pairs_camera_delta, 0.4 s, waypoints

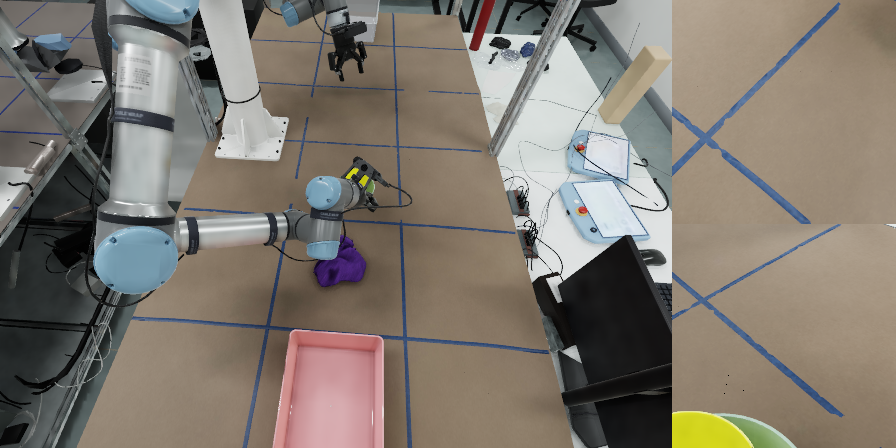R 99 -86 1052, 43 -5 90, 71 63 -31, 5. L 60 -542 1277, 26 81 52, -81 47 -34, 87. Camera 998, 0 -57 -82

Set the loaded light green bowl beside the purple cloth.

R: position x=-2 y=+40 z=+55 grip=-5 | L: position x=+0 y=+0 z=+0 rotation rx=-0.1 ry=+0.0 rz=+0.0 grip=+1
